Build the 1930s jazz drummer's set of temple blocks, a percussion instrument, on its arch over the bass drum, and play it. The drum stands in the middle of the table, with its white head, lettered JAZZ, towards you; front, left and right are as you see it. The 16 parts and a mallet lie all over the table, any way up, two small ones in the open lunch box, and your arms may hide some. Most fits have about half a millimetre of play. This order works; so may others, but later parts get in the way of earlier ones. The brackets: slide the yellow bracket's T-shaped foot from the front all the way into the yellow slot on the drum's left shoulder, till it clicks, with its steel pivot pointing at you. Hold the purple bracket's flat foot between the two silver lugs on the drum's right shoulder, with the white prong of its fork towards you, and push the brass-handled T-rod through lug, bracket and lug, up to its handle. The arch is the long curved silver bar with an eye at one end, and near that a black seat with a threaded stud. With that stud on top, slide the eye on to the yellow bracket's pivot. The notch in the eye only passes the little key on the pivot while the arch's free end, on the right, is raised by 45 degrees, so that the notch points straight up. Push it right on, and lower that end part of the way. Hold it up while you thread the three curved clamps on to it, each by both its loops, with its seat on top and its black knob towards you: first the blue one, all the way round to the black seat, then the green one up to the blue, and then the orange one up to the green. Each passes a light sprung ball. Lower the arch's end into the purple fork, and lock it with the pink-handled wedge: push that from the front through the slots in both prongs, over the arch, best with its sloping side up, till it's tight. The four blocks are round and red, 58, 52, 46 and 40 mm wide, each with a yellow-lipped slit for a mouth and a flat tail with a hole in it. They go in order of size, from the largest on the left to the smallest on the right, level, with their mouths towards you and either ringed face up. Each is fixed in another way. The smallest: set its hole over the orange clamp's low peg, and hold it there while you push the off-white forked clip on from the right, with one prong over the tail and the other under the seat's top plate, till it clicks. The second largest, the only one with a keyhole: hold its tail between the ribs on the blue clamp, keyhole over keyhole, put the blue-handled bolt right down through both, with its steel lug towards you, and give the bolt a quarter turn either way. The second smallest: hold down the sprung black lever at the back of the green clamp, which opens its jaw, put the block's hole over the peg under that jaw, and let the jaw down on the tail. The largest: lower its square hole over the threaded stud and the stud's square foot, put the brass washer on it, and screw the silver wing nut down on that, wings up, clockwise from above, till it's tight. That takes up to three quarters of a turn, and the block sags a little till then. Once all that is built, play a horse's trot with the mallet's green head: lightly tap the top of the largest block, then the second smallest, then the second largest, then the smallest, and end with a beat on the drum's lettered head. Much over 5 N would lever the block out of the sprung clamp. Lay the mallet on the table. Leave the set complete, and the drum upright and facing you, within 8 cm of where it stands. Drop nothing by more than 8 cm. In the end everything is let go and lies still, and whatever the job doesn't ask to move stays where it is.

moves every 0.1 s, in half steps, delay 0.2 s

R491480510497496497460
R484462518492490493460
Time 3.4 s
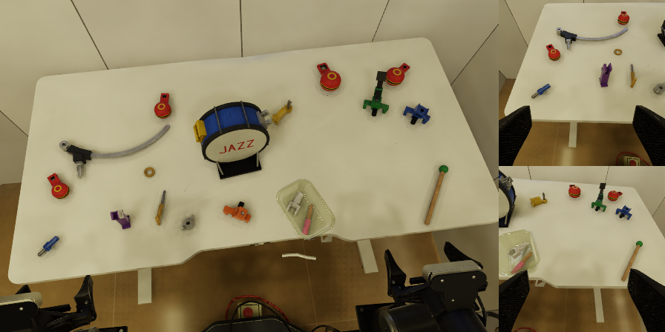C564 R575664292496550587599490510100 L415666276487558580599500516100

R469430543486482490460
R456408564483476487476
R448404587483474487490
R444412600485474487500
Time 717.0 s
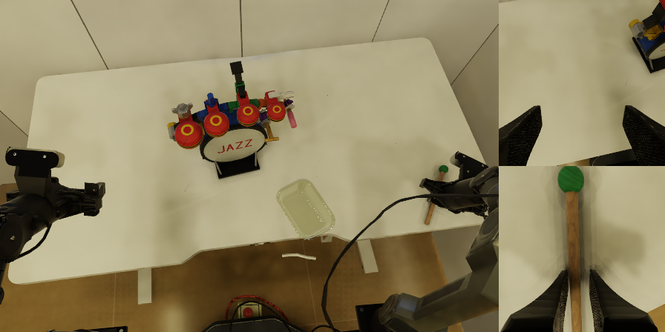C564 R616716334504597524589508455010 L423652316504579562600499494079

R492512500500496500492
R492514500498498499492
R492514500
R492512500
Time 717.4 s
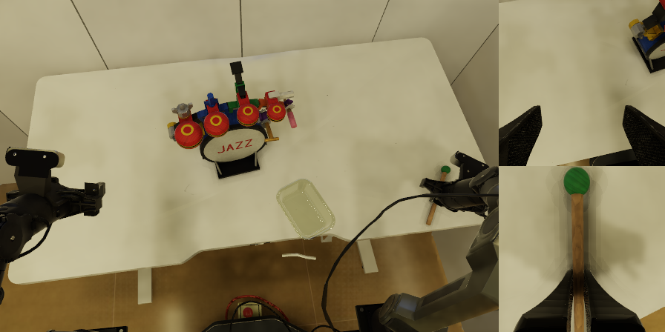C564 R616716334504597524589508456009 L423652316504579562600499494079

R492514500
R492514500
R492512500
R492512500
R492514500
R492514500
R492504500
R492494500
R488470499
R483446495499498502492
R459428478504496501492
R439420466508496500492
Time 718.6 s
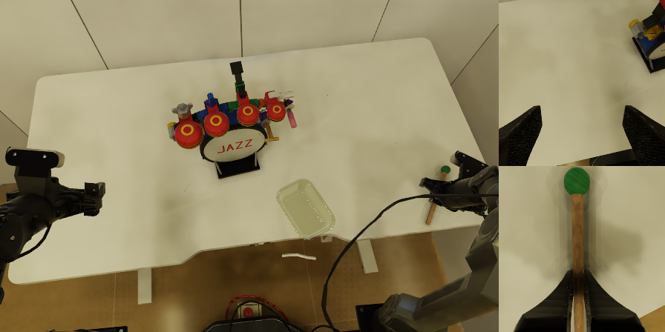C564 R614714333503597523589508455009 L423652316504579562600499494080

R426432460508498500492
R425446458505498504492
R427454458505498504492
R450468471
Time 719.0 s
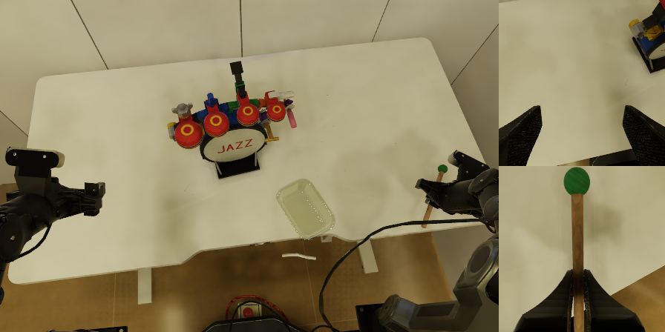C564 R604702327502596527589511456009 L423652316504579562600499494080

R434456483505498506492
R413442490505496512492
R391426496505496518492
R382420497503496520492
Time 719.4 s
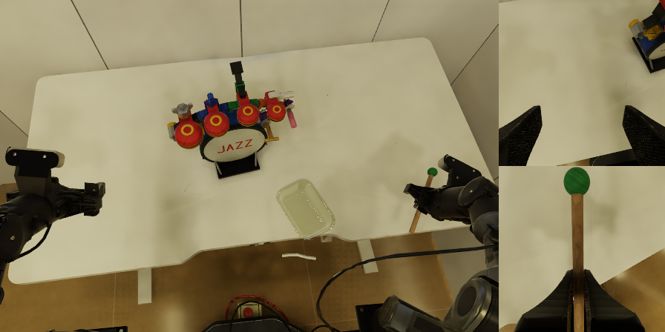C564 R593695324499595530589515457009 L423652316504579562600499494080

R382414505504498522492
R383408510506498523492
R383408510508498523492
R381408509508498523492
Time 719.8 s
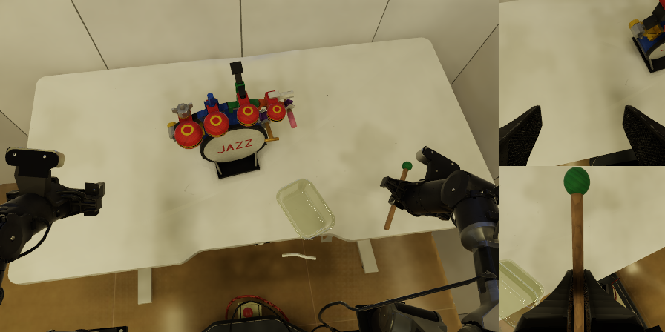C564 R574684324487595529588525459009 L423652316504579562600499494080

R381406507508500523492
R381406507505500524492
R382406505505498524492
R384406506505498524492
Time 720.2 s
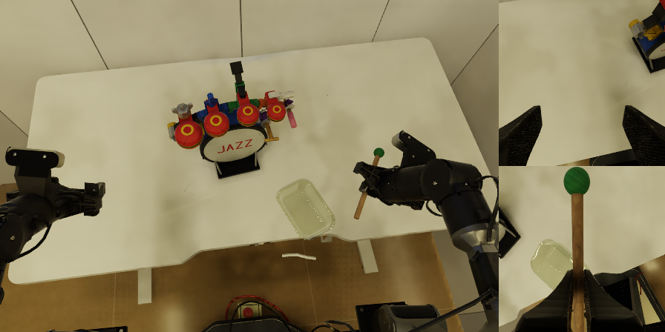C564 R554670325476592531585536460009 L423652316504579562600499494080

R382410505505498524492
R382414505504498524492
R382414505504498524492
R386414507504498522492
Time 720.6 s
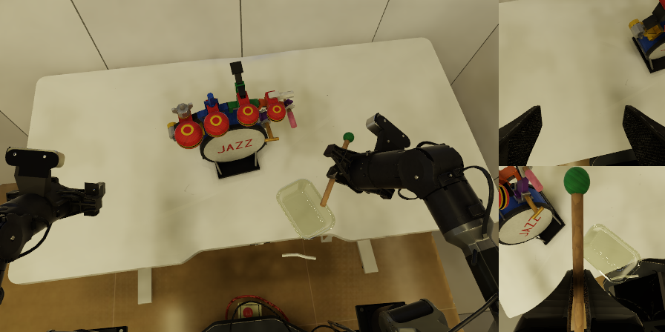C564 R535656327463587534579548463009 L423652316504579562600499494080

R386414505504498522492
R388414505504496522492
R388414505504496522492
R388414507504496522492
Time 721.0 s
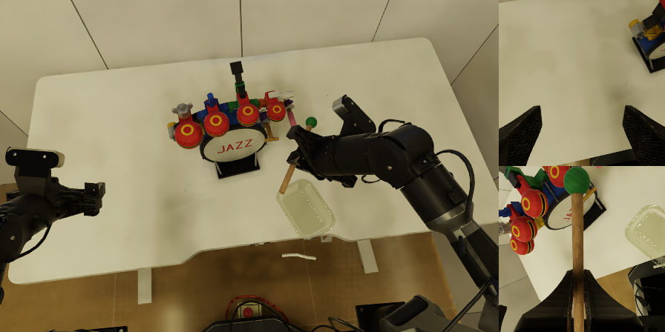C564 R515643328452581534573559464009 L423652316504579562600499494080

R396434506503498518492
R407454504504498516492
R422468504502498513492
R421488506503498511492
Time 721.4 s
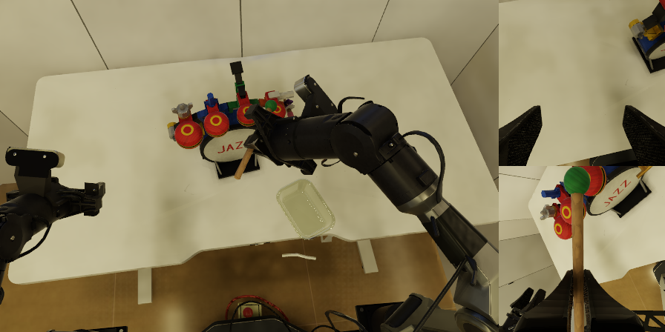C564 R497633329443575533567566466009 L423652316504579562600499494080

R419502508503498511492
R415512507501498511492
R442504506504498509492
R440504506504498509492
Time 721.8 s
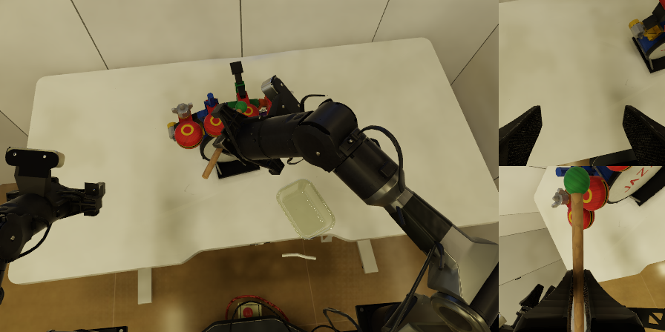C564 R484635329440574531565568465009 L423652316504579562600499494080

R431504507503496511492
R423510507501496513492
R438504505501498511492
R448502502504498509492
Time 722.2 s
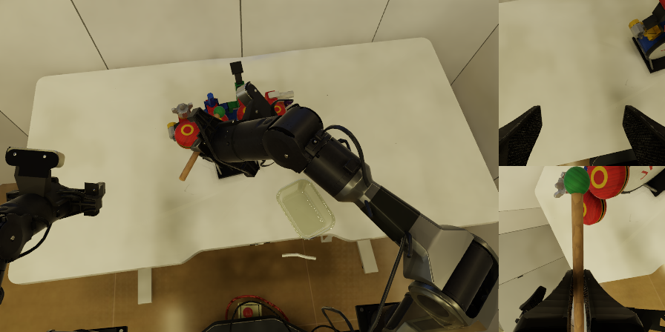C564 R474640331438573529563569465009 L423652316504579562600499494080

R454498501504498509492
R456498502504498509492
R462498502504498509492
R466494501504498509492
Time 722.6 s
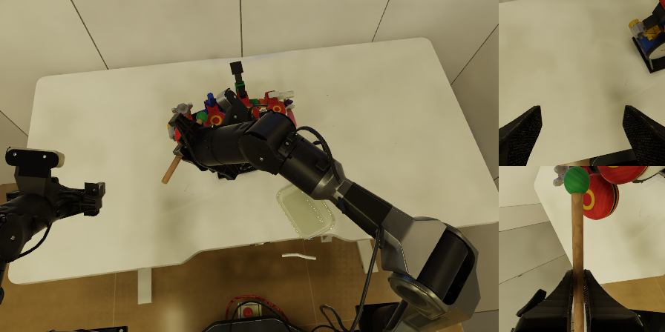C564 R467644331436572528563569464009 L423652316504579562600499494080

R471490500504498509492
R477488500504498507492
R482488499504498507492
R485490500504498507492
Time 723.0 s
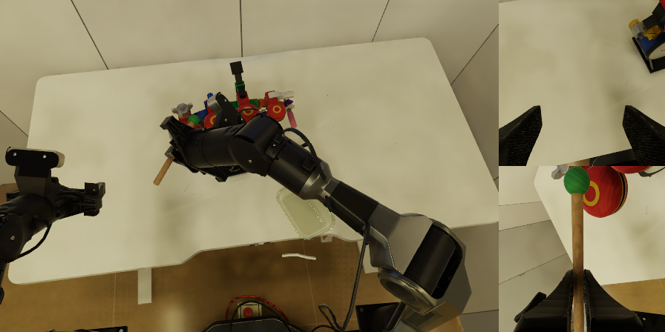C564 R464647331435571527562570464009 L423652316504579562600499494080

R486494498505498506492
R488500497505498506492
R490500497
R492496498
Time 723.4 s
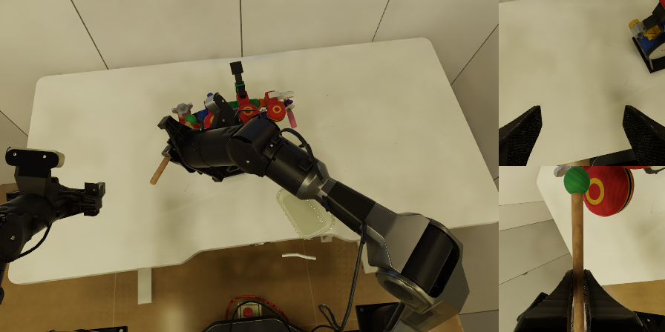C564 R463647332434570528560571464009 L423652316504579562600499494080

R493490496
R493490496
R495490496
R495490496
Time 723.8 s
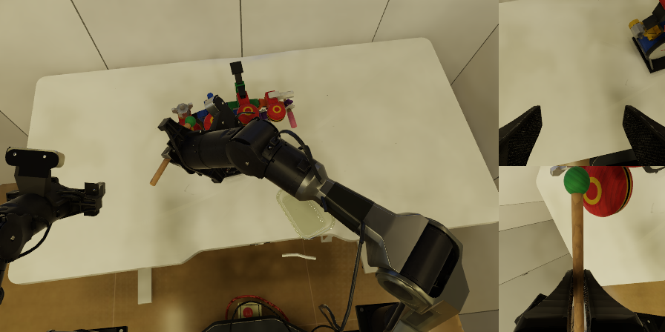C564 R462648332434570528560572464009 L423652316504579562600499494080

R495490496
R495490496
R495488496
R495490496
R495490496
R495490496
R497490497
R497490497
R497490497
R497490497
R497490497
R496492499
R498492499
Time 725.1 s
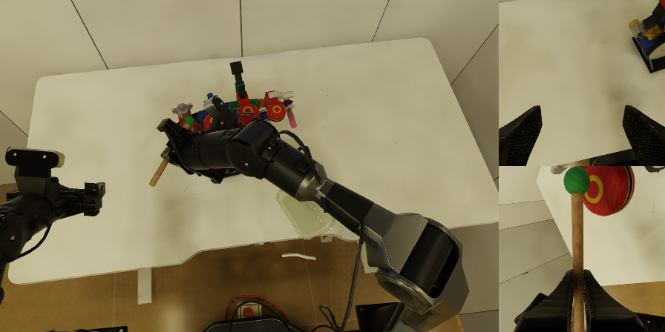C564 R462648331433569528560572465009 L423652316504579562600499494080

R498494499
R498494499
R500494500
R500494500
R500494500
R500494500
R498500499
R494506498
R494508498
R495512496
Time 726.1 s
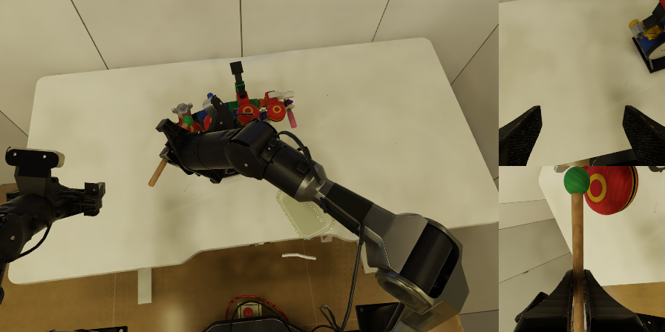C564 R461648331432568528559573466009 L423652316504579562600499494080

R494516498
R496516499
R496518499
R496522499
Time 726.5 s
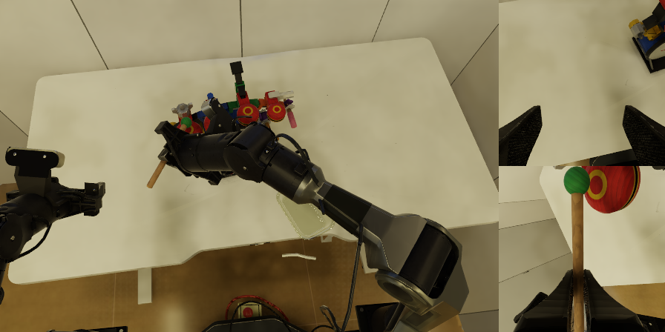C564 R461649331432568528559573466009 L423652316504579562600499494080

R496520499
R496520499
R498522499
R498524499
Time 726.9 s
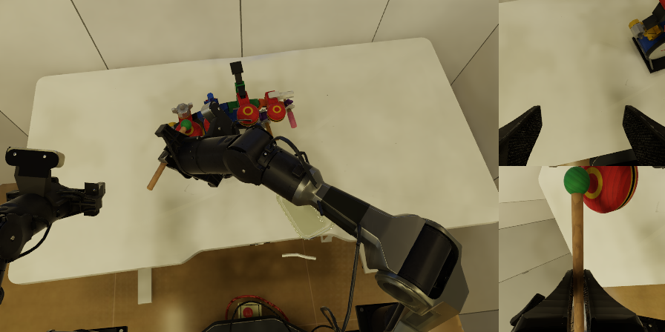C564 R460651331432568529559573466009 L423652316504579562600499494080

R498526499
R498528499
R501532498
R503536497495500496492
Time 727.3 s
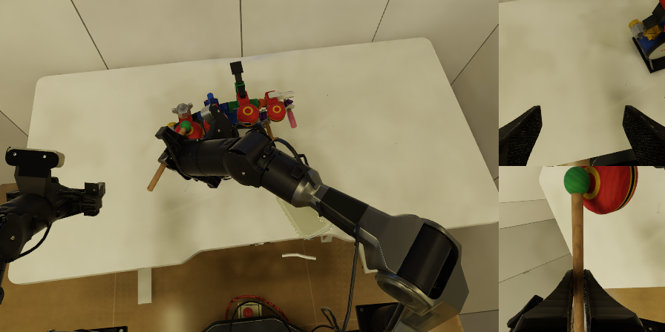C564 R460652331431566530558575468009 L423652316504579562600499494080

R500500500500500500492
R500500500
R501504498
hold
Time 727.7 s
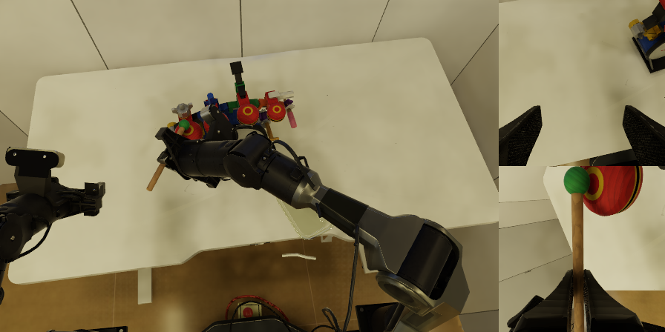C564 R459652332430565530557576469009 L423652316504579562600499494080

R501490498
R501476498
R500466500
R502466501
R502482501
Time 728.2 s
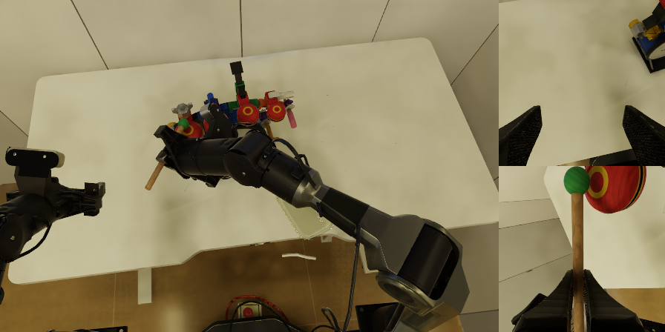C564 R459649331430565530557576468009 L423652316504579562600499494080

hold
R501504502
R501506502
R501504502
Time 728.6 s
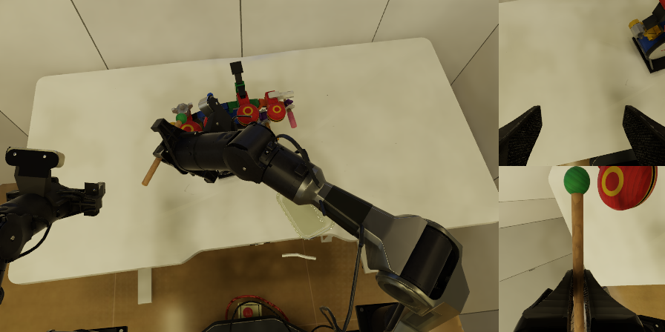C564 R459646331430565530557576468009 L423652316504579562600499494080

R501504502
R501506502
R501506502
R501504502
R501504502
R501504502
R501506502
R501506502
R499504502
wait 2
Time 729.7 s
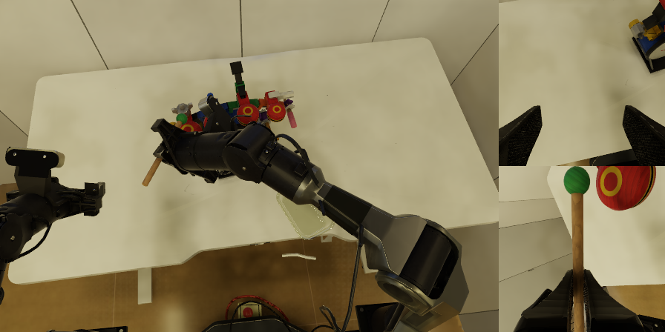C564 R459646331430565530557576468009 L423652316504579562600499494080

hold
hold
R517496505499500498492
R535490510495500494492
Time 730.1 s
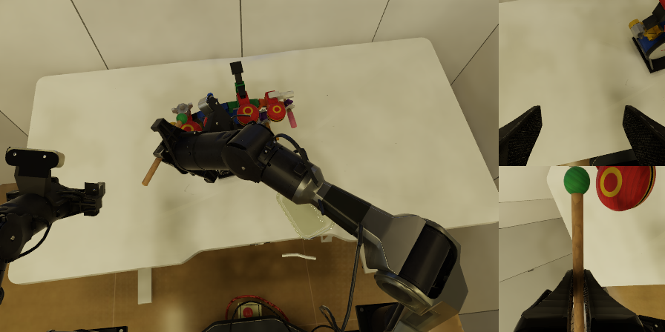C564 R459646331430565530557575468009 L423652316504579562600499494080

R558488517495500494492
R578482525
R573480521498500499492
R576488518
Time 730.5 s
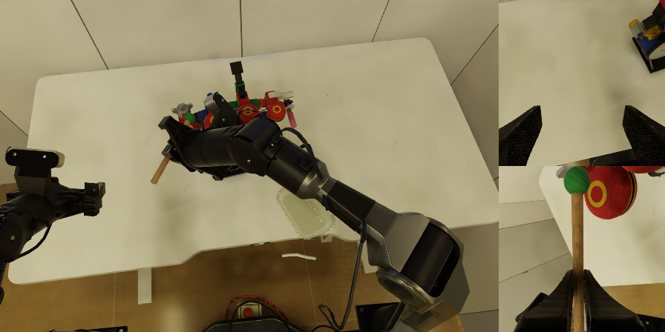C564 R466646334433569528560572466009 L423652316504579562600499494080

R575496515
R573500515
R563500512
R554500507
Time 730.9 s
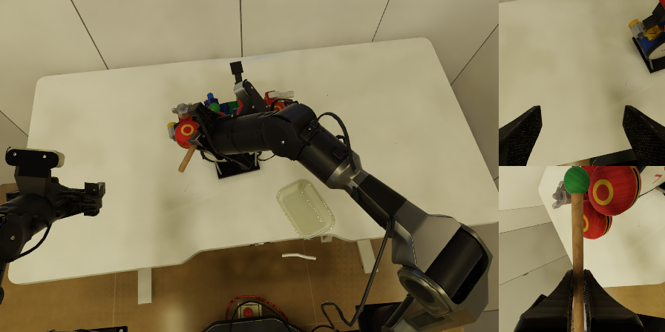C564 R477645338433569528560572465009 L423652316504579562600499494080

R544500505
R536500504
R530498503
R527498501
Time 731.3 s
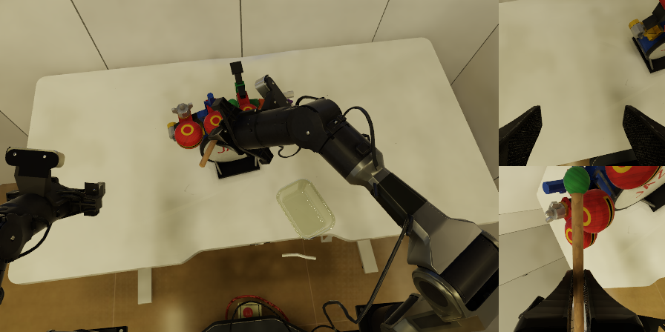C564 R485645340433569527560572465009 L423652316504579562600499494080

R525500499
R523502498
R523502498
R521502500
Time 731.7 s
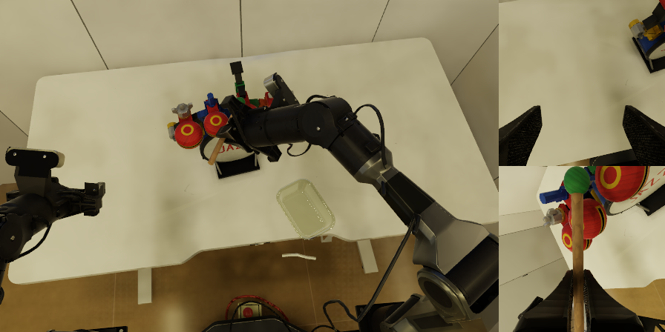C564 R488645340433569527560572466009 L423652316504579562600499494080

R515500498
R509498496
R508498494
R508496494
